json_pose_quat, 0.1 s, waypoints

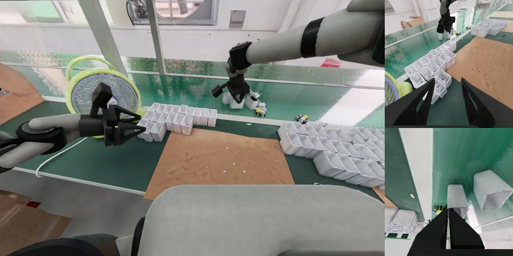R 553 -159 54, 2 -34 -94, 100 7 0, 2. L 335 225 117, 48 -78 -40, -87 -50 -7, 55. Base. Camera 61 60 375, 70 0 -71, 0 -100 0
{"right": {"position": [0.553, -0.159, 0.054], "rotation": [0.128, 0.673, 0.719, -0.119], "gripper": 0.002}, "left": {"position": [0.335, 0.225, 0.117], "rotation": [0.250, 0.714, -0.434, 0.488], "gripper": 0.055}, "base": [0.000, 0.000, 0.000]}

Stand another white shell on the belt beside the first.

{"right": {"position": [0.556, -0.160, 0.049], "rotation": [0.127, 0.667, 0.725, -0.116], "gripper": 0.000}, "left": {"rotation": [0.251, 0.712, -0.436, 0.489], "gripper": 0.056}}
